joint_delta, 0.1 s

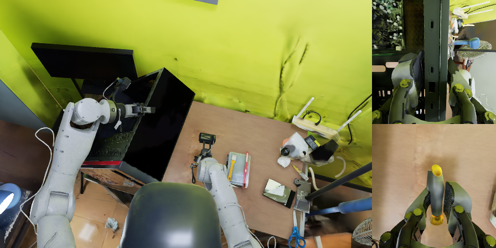R joints -64 -86 62 -81 -73 29 59, 507 -81 97, 53 11 -84, -1 -99 -14, 19. L joints 38 -60 -69 -80 2 17 -71, 567 142 390, 39 -74 -54, -14 -63 76, 28. Camera 70 -29 1368, 42 3 -91, 9 -100 1

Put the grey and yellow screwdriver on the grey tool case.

R478541527452514491519481 L496500493496496498502472
